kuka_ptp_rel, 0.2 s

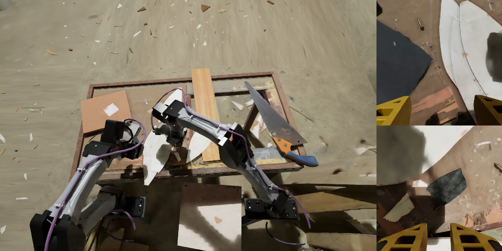R joints 54 141 129 -79 -2 -19, 272 76 49, -3 0 -100, 96 -29 -3, 15. L joints -10 53 38 -46 4 8, 223 259 109, 46 -16 -87, -33 -94 0, 51. Camera -133 11 922, 49 2 -87, 2 -100 -1

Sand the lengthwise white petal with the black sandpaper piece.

R: PTP_REL {A1 -0.02, A2 0.19, A3 0.26, A4 -0.16, A5 -0.05, A6 -0.02}
R: GRIP(12.9)
L: GRIP(50.5)
